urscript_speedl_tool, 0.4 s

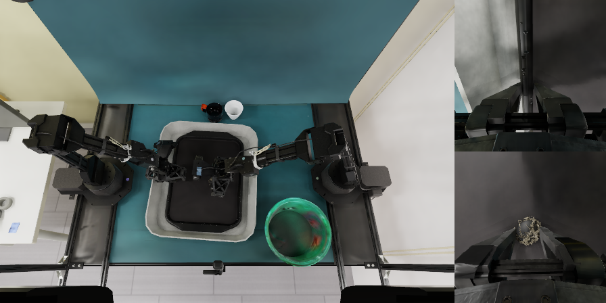R -52 1040 307, -32 95 3, 8 0 100, 30. L -229 1044 316, 12 99 -1, 99 -12 -5, 16. Camera 1065, 0 92 39, 100 0 0

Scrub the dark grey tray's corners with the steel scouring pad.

speedl(in_tool([-0.048, -0.157, -0.028, 0.00, 0.00, 0.00]), a=5) # right
rq_move(255) # right
speedl(in_tool([0.000, 0.000, 0.000, 0.00, 0.00, 0.00]), a=5) # left
rq_move(255) # left
